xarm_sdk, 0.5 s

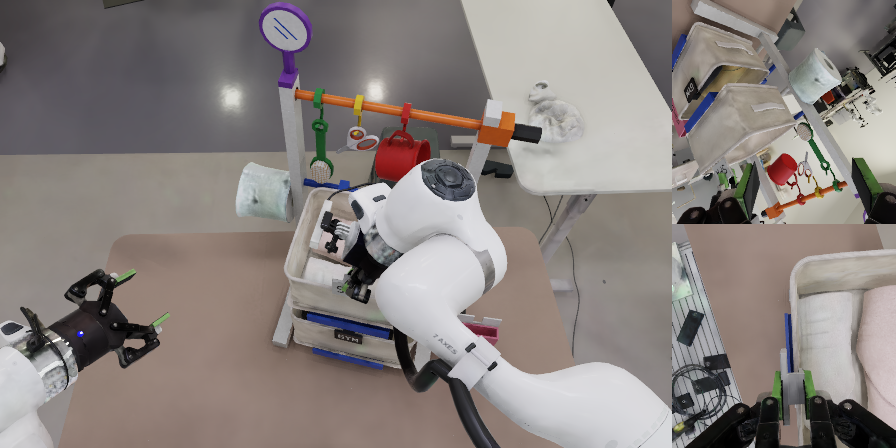R 410 -39 424, 8 33 -94, 97 -25 -1, 21. L 365 289 478, 74 -44 -50, 66 61 43, 83. Camera 3 -10 1233, 55 0 -84, -1 -100 0
right.set_servo_cartesian([410.0, -39.2, 423.7, -179.5, -19.7, 75.2])
right.set_gripper_position(202)
left.set_servo_cartesian([365.1, 288.9, 478.4, 139.3, 48.4, 100.2])
left.set_gripper_position(815)

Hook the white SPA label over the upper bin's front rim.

right.set_servo_cartesian([415.1, -41.6, 408.4, -180.0, -19.9, 75.3])
right.set_gripper_position(1)
left.set_servo_cartesian([365.0, 288.9, 478.5, 139.4, 48.4, 100.2])
left.set_gripper_position(814)
